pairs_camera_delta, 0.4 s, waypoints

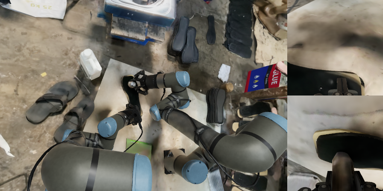R -65 -66 934, -83 5 56, 17 97 17, 36. L -35 95 962, 42 -13 90, 32 95 -1, 0. Camera 955, 31 -12 -94

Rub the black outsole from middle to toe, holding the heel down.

R: position x=-1 y=-6 z=+2 rotation rx=-0.1 ry=+0.3 rz=+0.0 grip=-36 | L: position x=-2 y=+2 z=+2 rotation rx=-0.5 ry=-0.3 rz=-0.3 grip=-1
